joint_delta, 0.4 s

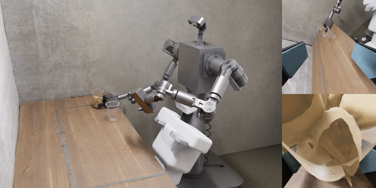R joints 121 -91 94 38 -38 17 -148, 622 -429 33, 98 14 -12, 14 -99 0, 68. L joints -138 -64 140 -87 -95 53 106, 508 154 245, 15 -89 -43, -59 27 -76, 82. Camera 1027 1679 890, -32 -88 -34, -94 34 0

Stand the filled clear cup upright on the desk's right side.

R516493530454510532464499 L500500500500500500500501
